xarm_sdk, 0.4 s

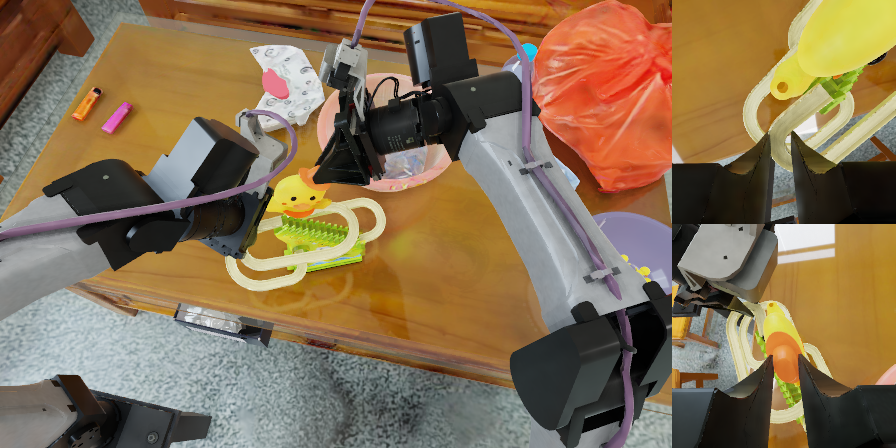R 372 45 235, -19 91 -37, 96 9 -25, 21. L 290 140 157, 49 -17 -86, -33 -94 -1, 17. Camera 79 -38 705, 42 9 -90, 20 -98 0
right.set_servo_cartesian([371.6, 45.2, 234.8, -145.9, -63.2, 64.3])
right.set_gripper_position(205)
left.set_servo_cartesian([290.4, 139.5, 157.4, -179.7, -31.2, -19.4])
left.set_gripper_position(169)

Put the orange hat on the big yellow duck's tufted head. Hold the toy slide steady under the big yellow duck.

right.set_servo_cartesian([371.5, 44.3, 234.2, -146.0, -62.8, 64.4])
right.set_gripper_position(376)
left.set_servo_cartesian([289.0, 137.7, 156.7, -180.0, -31.0, -19.7])
left.set_gripper_position(99)
